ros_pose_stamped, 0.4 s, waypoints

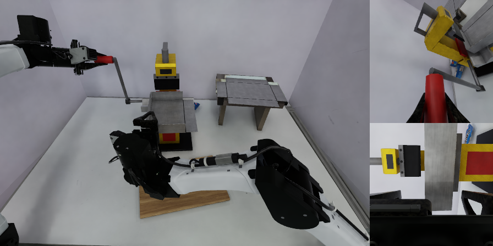R 341 107 196, 100 -5 -4, -4 -1 -100, 95. L 526 289 331, 51 -82 -26, -50 -4 -87, 24. Camera -85 3 589, 75 0 -66, 1 -100 1
right_pose: {position: {x: 0.3410, y: 0.1069, z: 0.1964}, orientation: {x: -0.500, y: 0.521, z: -0.506, w: 0.473}}
right_gripper: {position: 0.0950}
left_pose: {position: {x: 0.5265, y: 0.2887, z: 0.3309}, orientation: {x: -0.387, y: 0.693, z: -0.607, w: 0.032}}
left_gripper: {position: 0.0239}

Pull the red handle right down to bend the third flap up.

right_pose: {position: {x: 0.3453, y: 0.1078, z: 0.1843}, orientation: {x: -0.497, y: 0.525, z: -0.512, w: 0.465}}
right_gripper: {position: 0.0949}
left_pose: {position: {x: 0.5277, y: 0.2917, z: 0.3200}, orientation: {x: -0.394, y: 0.693, z: -0.603, w: 0.023}}
left_gripper: {position: 0.0000}
